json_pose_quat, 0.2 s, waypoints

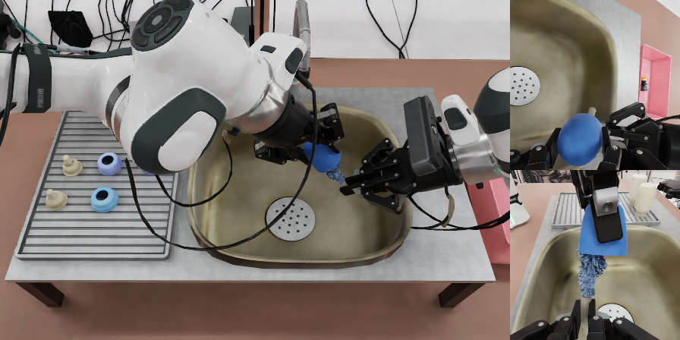R 380 -145 266, 8 79 -60, 100 -7 4, 12. L 401 -90 333, 18 -56 -81, 6 -82 57, 48. Camera -1 7 873, 56 1 -83, 2 -100 0
{"right": {"position": [0.380, -0.145, 0.266], "rotation": [0.289, -0.648, -0.617, -0.340], "gripper": 0.012}, "left": {"position": [0.401, -0.090, 0.333], "rotation": [0.297, 0.950, 0.057, 0.078], "gripper": 0.048}}

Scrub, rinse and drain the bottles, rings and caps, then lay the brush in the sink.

{"right": {"position": [0.378, -0.139, 0.270], "rotation": [0.288, -0.646, -0.623, -0.335], "gripper": 0.000}, "left": {"position": [0.401, -0.090, 0.335], "rotation": [0.295, 0.951, 0.057, 0.079], "gripper": 0.008}}
